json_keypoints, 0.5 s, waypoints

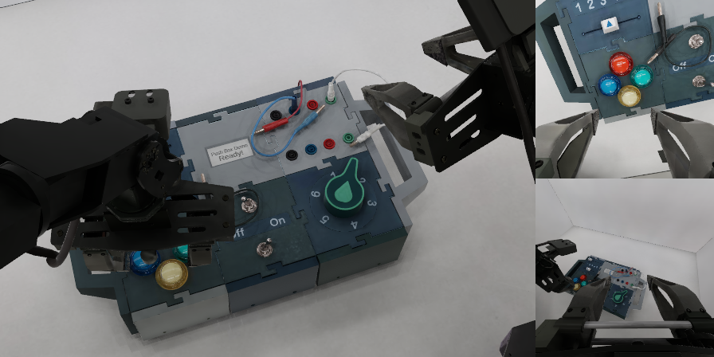R 272 -188 287, 76 32 -56, 38 -93 -2, 70. L 237 61 138, 0 1 -100, -24 -97 -1, 58. Camera -18 30 750, 45 -14 -88, -30 -95 0
{"right": {"points": [180.0, -226.8, 354.4, 254.7, -146.3, 288.4, 288.6, -229.3, 286.6]}, "left": {"points": [236.7, 59.4, 257.7, 227.3, 23.2, 137.2, 246.3, 98.7, 138.2]}}

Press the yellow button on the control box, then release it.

{"right": {"points": [180.0, -226.8, 354.4, 254.8, -146.3, 288.5, 288.7, -229.3, 286.7]}, "left": {"points": [237.4, 57.3, 307.7, 227.3, 13.6, 187.7, 249.9, 100.3, 187.7]}}
